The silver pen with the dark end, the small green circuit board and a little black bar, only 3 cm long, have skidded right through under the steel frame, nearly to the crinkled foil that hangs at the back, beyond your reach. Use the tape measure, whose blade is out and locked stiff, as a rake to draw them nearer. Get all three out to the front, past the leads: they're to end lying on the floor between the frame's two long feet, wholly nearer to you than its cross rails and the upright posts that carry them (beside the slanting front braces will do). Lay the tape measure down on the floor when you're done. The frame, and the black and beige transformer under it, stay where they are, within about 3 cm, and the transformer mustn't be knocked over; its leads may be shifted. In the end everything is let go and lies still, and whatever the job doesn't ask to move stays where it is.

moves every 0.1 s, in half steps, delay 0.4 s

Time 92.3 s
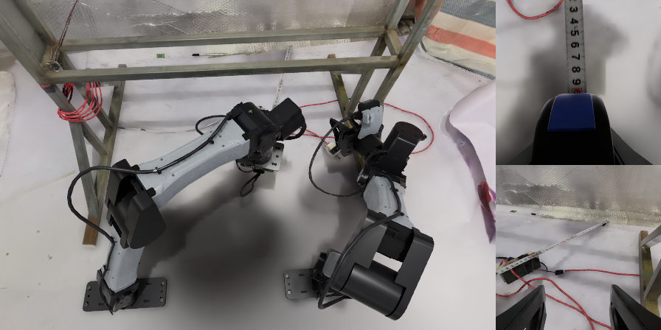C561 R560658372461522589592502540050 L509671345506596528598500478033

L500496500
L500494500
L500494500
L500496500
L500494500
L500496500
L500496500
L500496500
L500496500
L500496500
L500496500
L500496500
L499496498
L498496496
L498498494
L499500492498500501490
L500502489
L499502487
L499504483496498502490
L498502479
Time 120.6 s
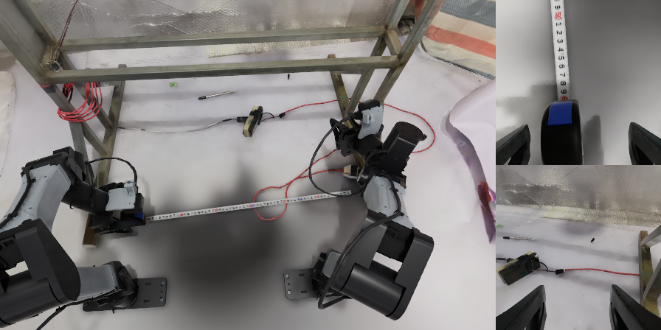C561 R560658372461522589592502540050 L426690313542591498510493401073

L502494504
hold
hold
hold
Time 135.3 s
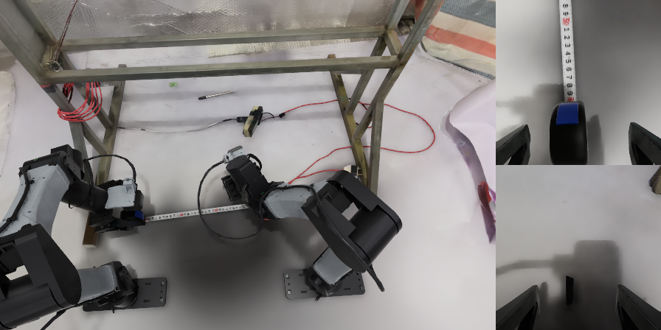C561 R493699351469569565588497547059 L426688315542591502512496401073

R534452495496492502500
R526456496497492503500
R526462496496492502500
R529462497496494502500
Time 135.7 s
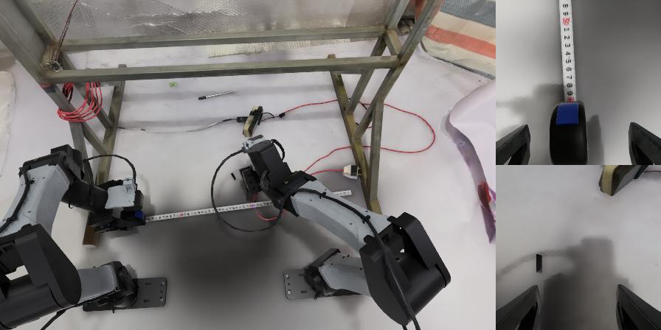C561 R507686349474575561591498541059 L426688315542591502512496401073

R521460498499494503500
R516464498502494504500
R513470499502494504500
R513472499502494504500
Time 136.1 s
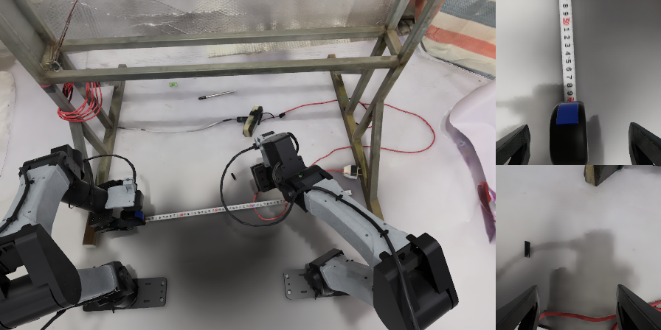C561 R514682347476579556591498541059 L426688315542591502512496401073

R513474499501494502500
R512472497502494504500
R512472497502496504500
R506474500502496504500
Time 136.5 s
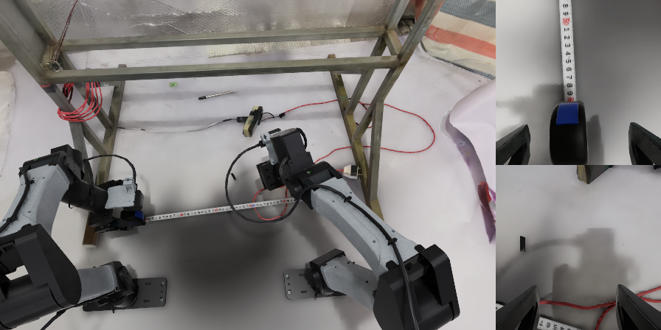C561 R517679347477580555591498542059 L426688315542591502512496401073

R503478501502496504500
R501480502504496505500
R500484500502496506500
R500486500502496504500
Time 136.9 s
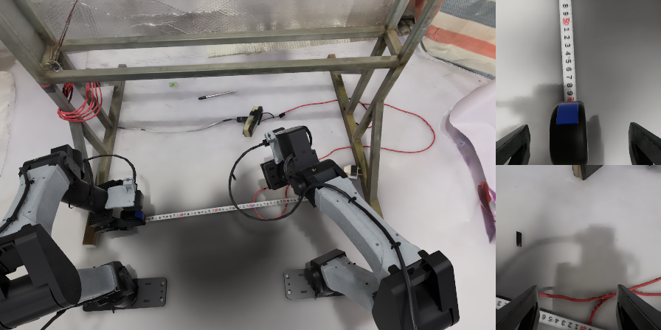C561 R519678346477581553591498542059 L426688315542591502512496401073

R500486500502496504500
R498486501503496503500
R498490501
R498494501
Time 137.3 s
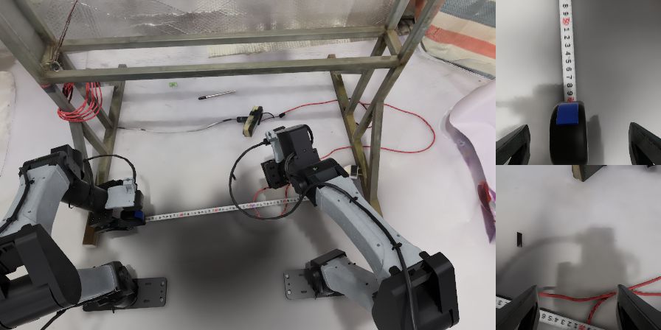C561 R520677346477581553591499542059 L426688315542591502512496401073

hold
hold
hold
hold
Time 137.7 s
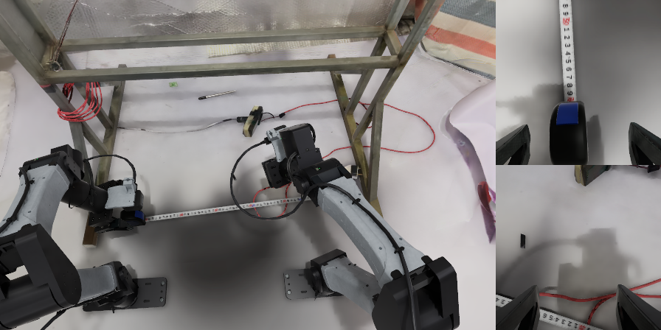C561 R519676346474580554590499544059 L426688315542591502512496401073

hold
L502500525503486497500
L503500550507472495500
L507498569509460490500
L512498571507452484500
L514498572506450482495
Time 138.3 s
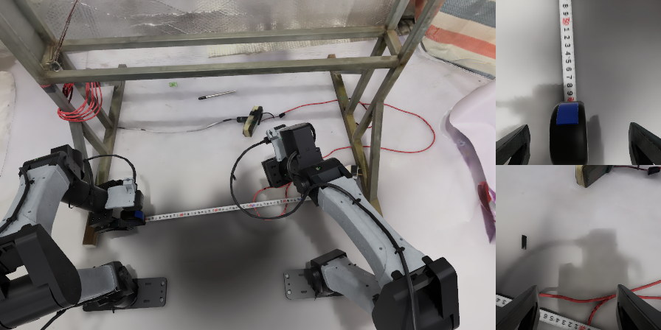C561 R519675346474580554590500544059 L426688315542591502513496401073

L518498570503448481495
L518502566500448478500
L518504564500446478500
L515506563500446478500
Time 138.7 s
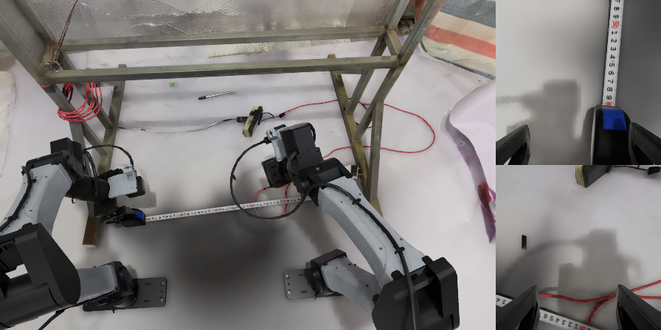C561 R519675346474580554590500544059 L425688328540589520532507406071

L514506561499446477500
L512508562497446477495
L510512561498446479495
L505514560497444482495
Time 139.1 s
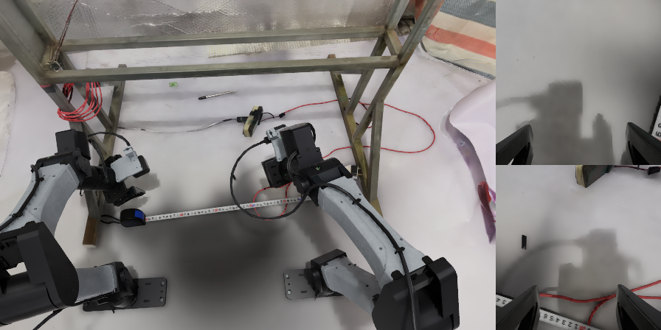C561 R519675346474580554590500544059 L426688339538585536551512415069

L501518560497444482500
L497518562496442484500
L495520562496442484500
L493520568498442486500
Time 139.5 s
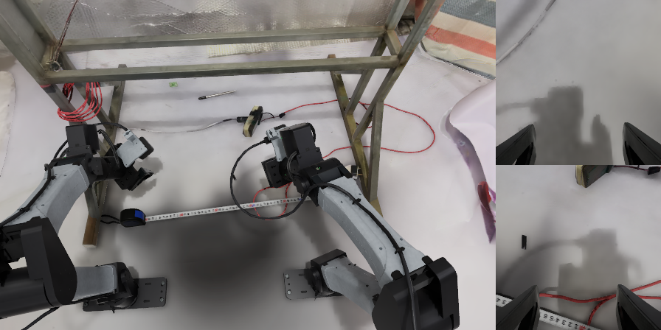C561 R519675346474580554590500544059 L429686353534578553573513433063

L490518575501442487500
L488516583502444488494
L486508592503448492494
L484494593507454495500
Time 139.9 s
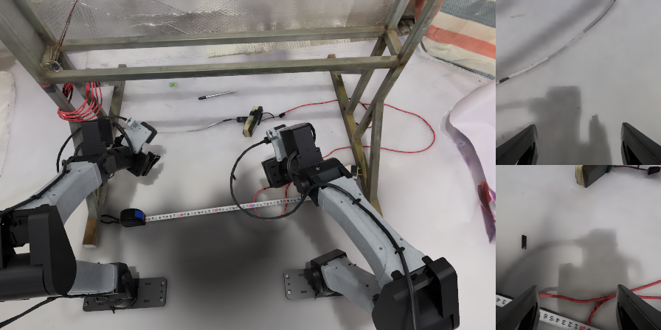C561 R519675346474580554590500544059 L430687363527574562586510450062

L486490597509460496500
L486490599509462496500
L489494604509464496500
L488492576508474499500
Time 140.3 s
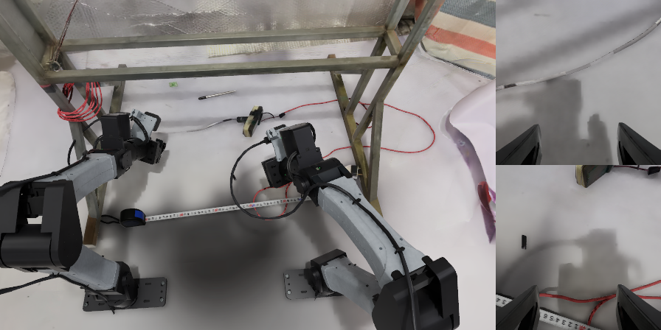C561 R519675346474580554590500544059 L431691374516572567596505471057

L491492577508476499500
L492494585508478499500
L495496604508478499500
L494500574506482500500
